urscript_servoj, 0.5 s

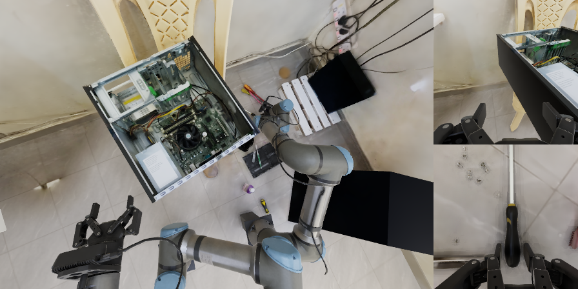R joints -104 -156 -77 -34 98 -62, 699 -496 27, 11 13 -99, 75 -67 0, 38. L joints -13 -31 -128 -92 36 66, 375 292 670, 85 -1 -53, 0 -100 2, 88. Camera 409 47 1180, 13 -14 -98, -20 -97 12
servoj([-1.8094, -2.7144, -1.3421, -0.6000, 1.7119, -1.0791]) # right
rq_move(145) # right
servoj([-0.2256, -0.5361, -2.2294, -1.6133, 0.6232, 1.1495]) # left
rq_move(0) # left

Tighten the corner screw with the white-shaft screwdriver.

servoj([-1.8076, -2.7344, -1.3314, -0.5904, 1.7118, -1.0775]) # right
rq_move(255) # right
